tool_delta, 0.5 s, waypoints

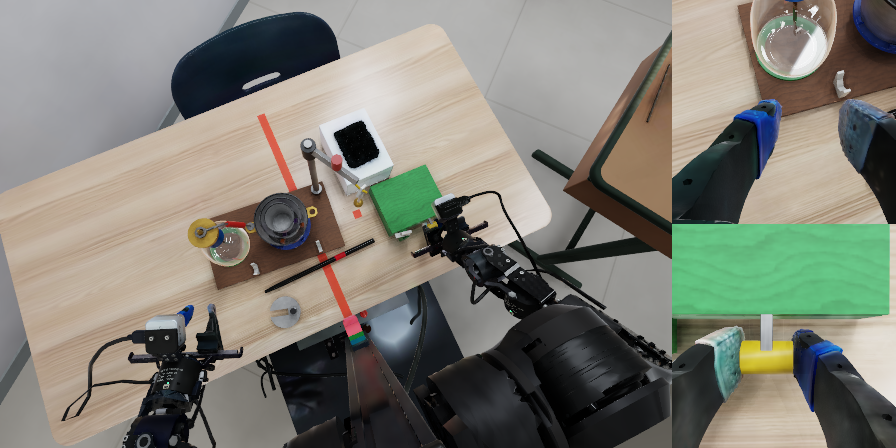R 212 733 147, -23 82 53, 92 0 39, 22. L -227 580 -30, -4 62 78, 100 0 5, 31. Camera 770, 0 98 20, 100 0 0

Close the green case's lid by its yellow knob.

R498502502499500500518 L500500500500500500501
